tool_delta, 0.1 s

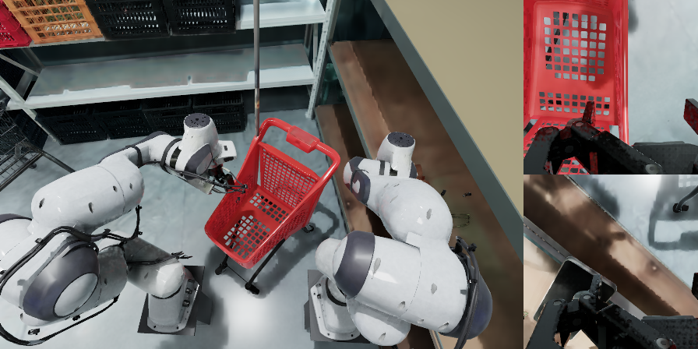R 406 926 471, 11 99 -2, -74 9 67, 88. L -177 885 514, 0 100 0, -86 0 51, 87. Camera 1621, -1 85 53, 100 1 0

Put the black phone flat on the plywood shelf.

R486479513496506517500 L500500500500500500501
